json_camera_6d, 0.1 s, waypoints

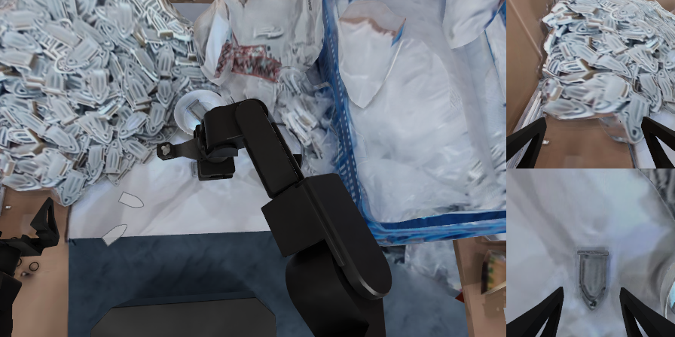R -95 -11 673, -27 30 92, -16 -95 26, 58. L -442 70 594, -7 -81 59, 100 -4 8, 99. Camera 685, 5 -27 -96
{"right": {"position": [-0.095, -0.011, 0.673], "rotation": [-0.951, 0.073, -0.301, -0.157, -0.951, 0.265], "gripper": 0.058}, "left": {"position": [-0.442, 0.070, 0.594], "rotation": [0.040, -0.590, -0.807, 0.996, -0.037, 0.076], "gripper": 0.099}}

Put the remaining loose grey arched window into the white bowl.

{"right": {"position": [-0.100, -0.009, 0.682], "rotation": [-0.953, 0.068, -0.294, -0.150, -0.952, 0.265], "gripper": 0.059}, "left": {"position": [-0.442, 0.070, 0.594], "rotation": [0.040, -0.590, -0.806, 0.996, -0.037, 0.076], "gripper": 0.099}}
